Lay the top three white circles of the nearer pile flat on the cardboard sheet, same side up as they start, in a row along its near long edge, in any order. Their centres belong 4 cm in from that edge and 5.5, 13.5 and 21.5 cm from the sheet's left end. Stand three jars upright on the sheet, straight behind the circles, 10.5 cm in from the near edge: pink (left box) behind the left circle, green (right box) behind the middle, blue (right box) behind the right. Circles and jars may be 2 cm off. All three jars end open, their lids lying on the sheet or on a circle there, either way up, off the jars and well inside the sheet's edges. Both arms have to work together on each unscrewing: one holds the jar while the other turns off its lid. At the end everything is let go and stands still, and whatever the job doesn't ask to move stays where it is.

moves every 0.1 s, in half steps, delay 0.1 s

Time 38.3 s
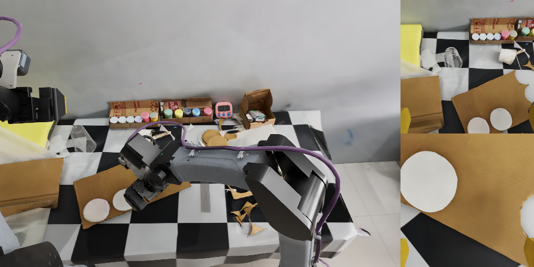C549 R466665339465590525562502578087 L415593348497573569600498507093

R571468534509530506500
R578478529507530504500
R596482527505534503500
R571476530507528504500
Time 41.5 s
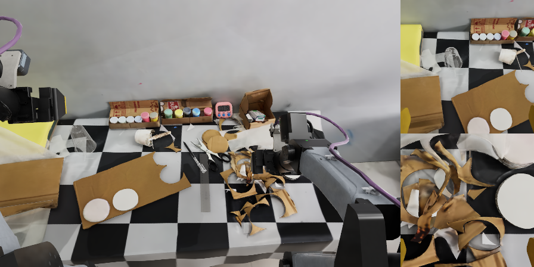C549 R557661357499588547600501499091 L415593348497573569600498507093

R552510515502510500500
R544510522504506499500
R550512525506508499500
R547510527506506499500
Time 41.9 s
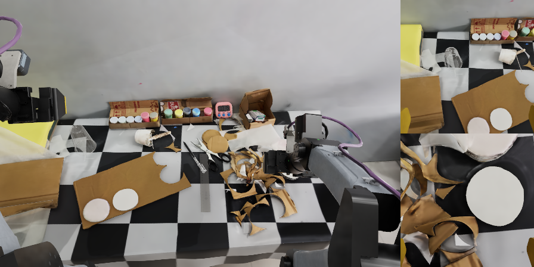C549 R566664357503590544600501492091 L415593348497573569600498507093

R532502523508504500500
R524504522508500500500
R520502523509500498500
R520506521509500498500
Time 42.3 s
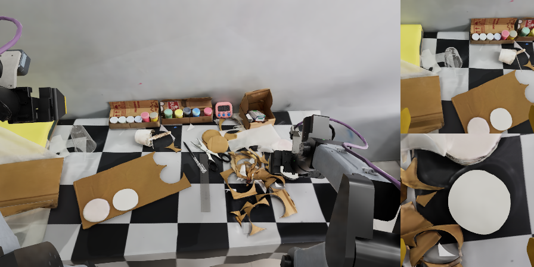C549 R570667359503590544599501490091 L415593348497573569600498507093

R519510516506502499500
R517510514506502499500
R518514512
R516516510
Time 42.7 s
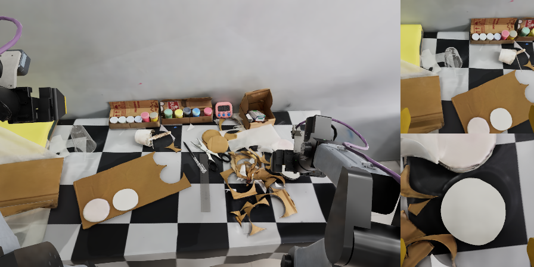C549 R572668361504589546599501490091 L415593348497573569600498507093

R515512507
R511506506
R509502504
R507500504
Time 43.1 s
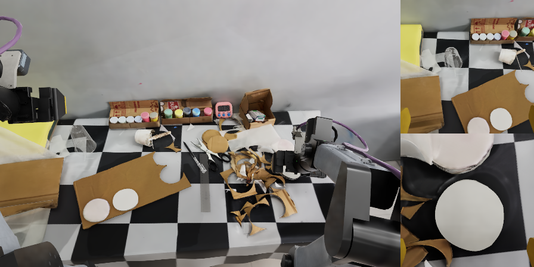C549 R573670362504589546599501490091 L415593348497573569600498507093

R508502502
R508502502
R506502501
hold
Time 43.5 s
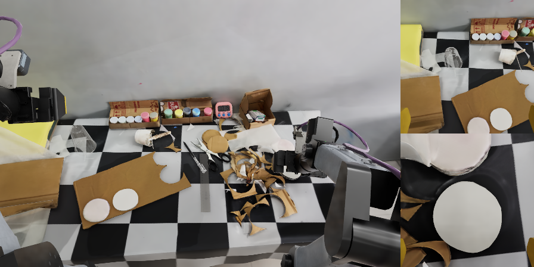C549 R574670362504588547599501489091 L415593348497573569600498507093

hold
hold
hold
hold
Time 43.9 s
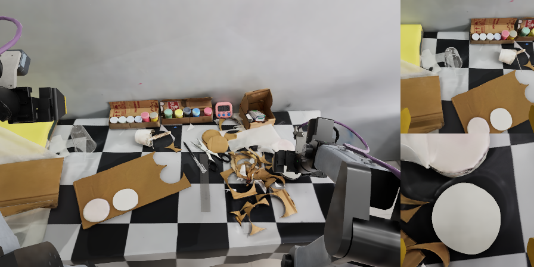C549 R574670362504588547599501489091 L415593348497573569600498507093

R500514510
R499524516
R499528522
R498516518
R498508518
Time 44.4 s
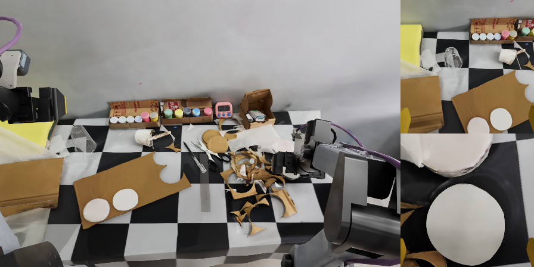C549 R574674364504589545599501489091 L415593348497573569600498507093

R498506518
R499510516
R499508512
R497506512
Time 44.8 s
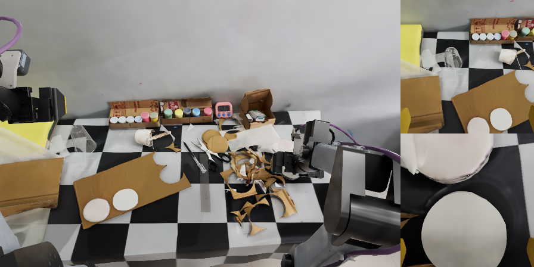C549 R575676365504589546599501489091 L415593348497573569600498507093

R497508512
R498510510
R496512509
R496506507
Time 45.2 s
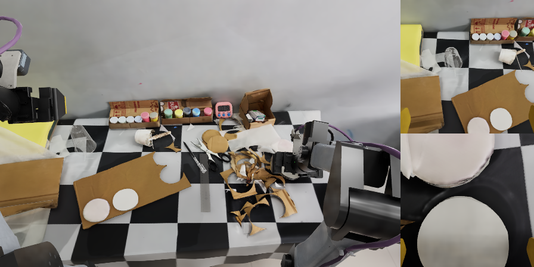C549 R575678367504588547599501489091 L415593348497573569600498507093

R497502505
R495500503
R495500503
R496500501
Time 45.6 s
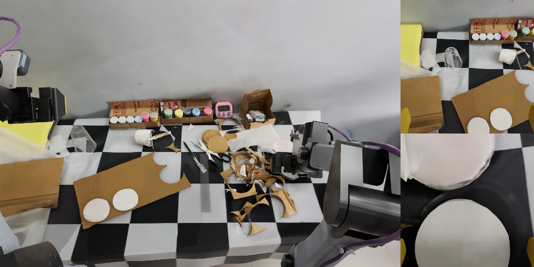C549 R575678367504588547599501489091 L415593348497573569600498507093

R496500501
R496500501
R496500501
hold
hold
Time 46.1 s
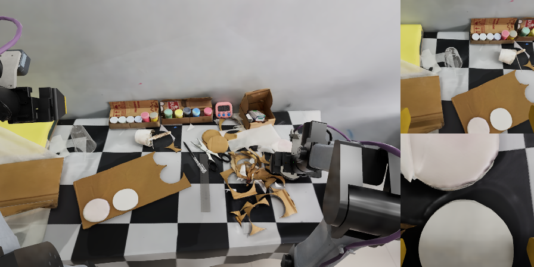C549 R575678367504588547599501490091 L415593348497573569600498507093

hold
hold
R500500500500498500471
R500500500500498500471
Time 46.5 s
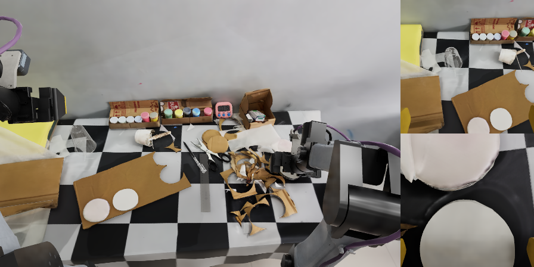C549 R574678367504588547599502489085 L415593348497573569600498507093

R500500500500498500484
R500500500500498500492
R500500500500498500492
R500500500500498500491
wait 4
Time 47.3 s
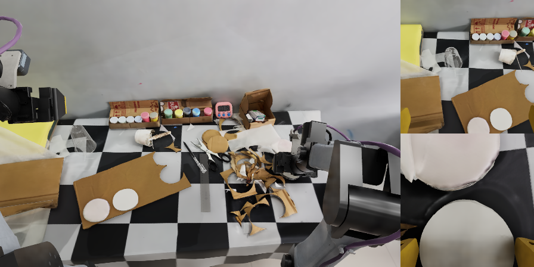C549 R574678367504588547599502489071 L415593348497573569600498507093

R502482500
R502464500
R494426499
R486388499
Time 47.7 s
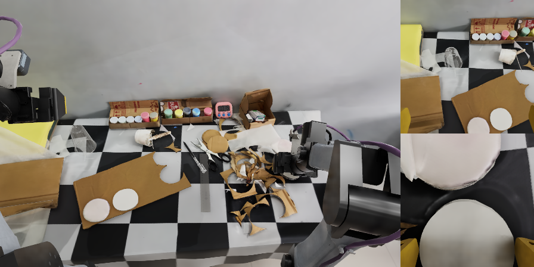C549 R574678367503589546599501490071 L415593348497573569600498507093

R460386497
R433410490502502500490
R416448474496506501490
R417474466492510500490
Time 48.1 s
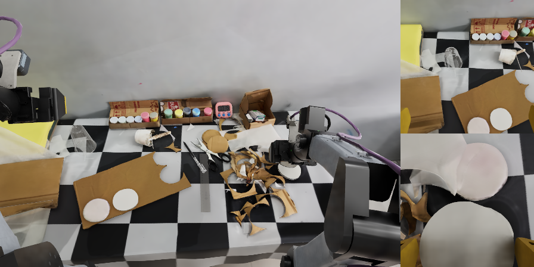C549 R567665368501587550600502495071 L415593348497573569600498507093

R427480470496516499490
R428480472498518500490
R431484471500518500490
R431490469498518498490
